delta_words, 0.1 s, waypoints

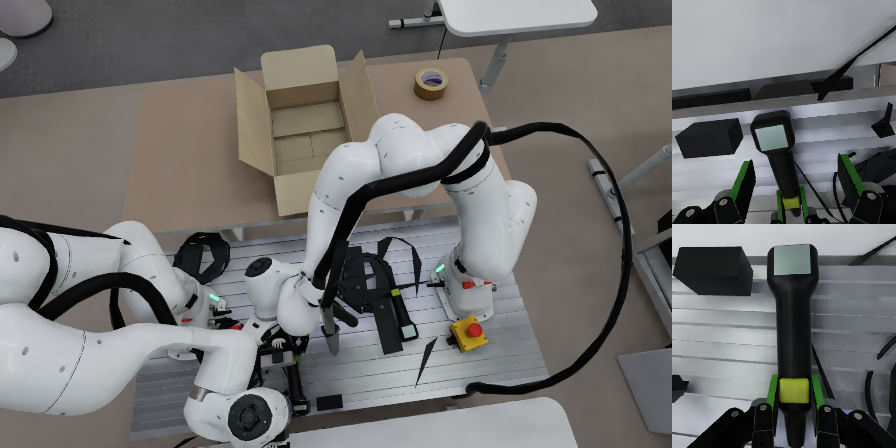R -149 1083 91, 14 84 -53, -98 5 -19, 32. L -151 1006 -28, 1 100 1, -100 1 -10, 78. Camera 977, -2 90 43, 100 2 0

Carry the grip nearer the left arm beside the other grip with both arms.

R left 7 away 15 tipaway 1 cw 4 close 31 L right 5 down 32 away 7 ccw 1 open 1
